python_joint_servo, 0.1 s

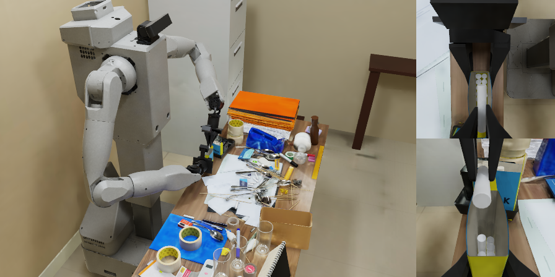R joints -6 -34 54 102 -14 -2 37, 321 114 39, 0 96 -29, 100 0 0, 25. L joints 23 69 -59 -129 14 40 42, 317 141 114, 0 -46 -89, -100 0 0, 8. Camera 890 -1451 1310, -28 78 -56, 94 34 0
right.servo_j([-0.107, -0.589, 0.947, 1.780, -0.241, -0.028, 0.639])
right.gripper.move(0.025)
left.servo_j([0.396, 1.200, -1.035, -2.255, 0.241, 0.698, 0.733])
left.gripper.move(0.008)

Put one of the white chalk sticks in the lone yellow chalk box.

right.gripper.move(0.022)
left.gripper.move(0.005)
